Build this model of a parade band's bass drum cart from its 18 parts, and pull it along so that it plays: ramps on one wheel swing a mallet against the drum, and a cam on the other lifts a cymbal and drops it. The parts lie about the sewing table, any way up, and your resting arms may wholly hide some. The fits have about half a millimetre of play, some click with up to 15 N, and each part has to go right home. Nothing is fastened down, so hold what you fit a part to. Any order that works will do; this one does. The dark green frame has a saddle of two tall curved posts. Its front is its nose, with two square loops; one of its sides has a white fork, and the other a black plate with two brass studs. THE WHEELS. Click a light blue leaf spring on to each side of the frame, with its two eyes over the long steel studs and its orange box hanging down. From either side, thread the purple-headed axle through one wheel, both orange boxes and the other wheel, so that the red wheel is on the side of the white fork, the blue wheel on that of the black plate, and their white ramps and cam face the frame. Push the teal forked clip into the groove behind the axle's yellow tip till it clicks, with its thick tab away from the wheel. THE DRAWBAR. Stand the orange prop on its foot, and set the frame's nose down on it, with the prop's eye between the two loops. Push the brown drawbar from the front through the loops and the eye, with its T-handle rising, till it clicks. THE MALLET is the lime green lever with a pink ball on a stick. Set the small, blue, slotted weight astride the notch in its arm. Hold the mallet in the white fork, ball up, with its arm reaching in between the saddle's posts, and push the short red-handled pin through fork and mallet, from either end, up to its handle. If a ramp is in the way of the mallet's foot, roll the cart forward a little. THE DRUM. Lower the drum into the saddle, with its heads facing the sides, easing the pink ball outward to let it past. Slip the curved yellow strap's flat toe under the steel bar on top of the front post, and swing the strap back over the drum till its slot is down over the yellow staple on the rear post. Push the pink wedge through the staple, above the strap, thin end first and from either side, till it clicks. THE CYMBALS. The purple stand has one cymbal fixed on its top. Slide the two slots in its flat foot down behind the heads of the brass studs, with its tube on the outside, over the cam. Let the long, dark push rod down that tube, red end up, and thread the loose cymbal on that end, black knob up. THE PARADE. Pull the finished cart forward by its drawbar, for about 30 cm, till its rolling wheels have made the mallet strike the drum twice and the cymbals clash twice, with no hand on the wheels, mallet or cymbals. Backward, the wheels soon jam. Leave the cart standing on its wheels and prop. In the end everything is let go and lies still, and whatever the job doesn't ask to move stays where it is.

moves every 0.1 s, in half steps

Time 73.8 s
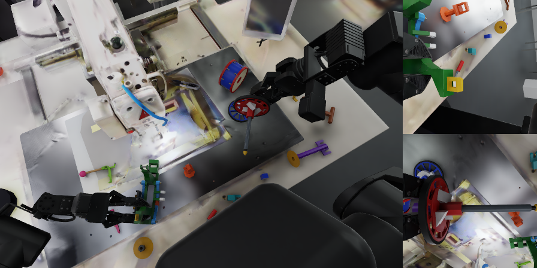C567 R538635332455589509413454518020e636600280 L465673260587549497496500400022e401605187

hold
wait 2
L500506500
L500512500
L500514500
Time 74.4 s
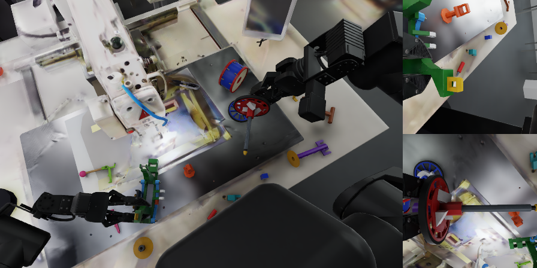C567 R538635332455589509413454518020e636600280 L465673261587549497497500400022e401605188

L502514496
L504510497
L504506497
L504504497
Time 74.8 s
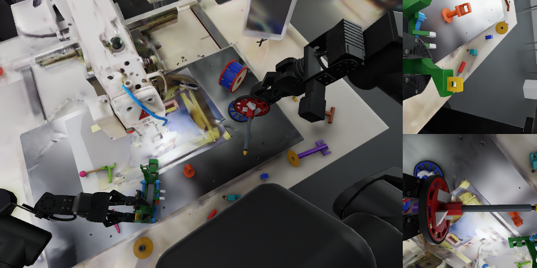C567 R538635332455589509413454518020e636600280 L465674261587549497497500400022e401606188

L502504496
L502504496
L502502496
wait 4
L500502500499500502514
L500502500499500502514
L498502499502500501512
L497500501502500501505
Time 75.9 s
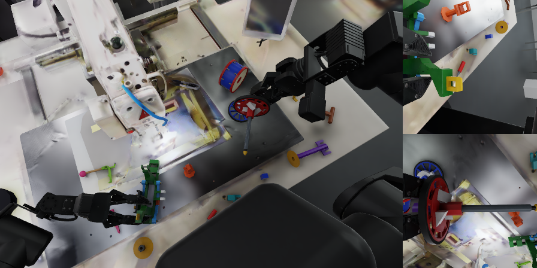C567 R538635332455589509413454518020e636600280 L465674261587549497496501400034e401606188

hold
hold
hold
L488494501
